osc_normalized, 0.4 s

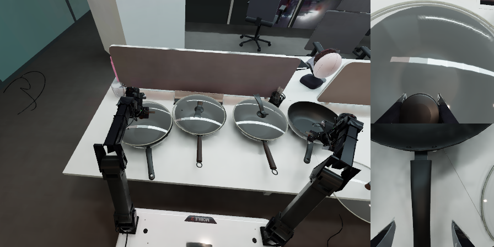R 397 -582 144, 28 -16 -95, -49 -87 0, 60. L 496 339 173, 53 4 -85, 7 -100 -1, 33. Camera -113 72 874, 63 2 -78, 7 -100 2

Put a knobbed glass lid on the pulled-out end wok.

[0.000, 0.000, 0.000, 0.000, 0.000, 0.000, -0.39, 0.007, -0.006, -0.006, 0.005, 0.005, 0.004, 1.00]
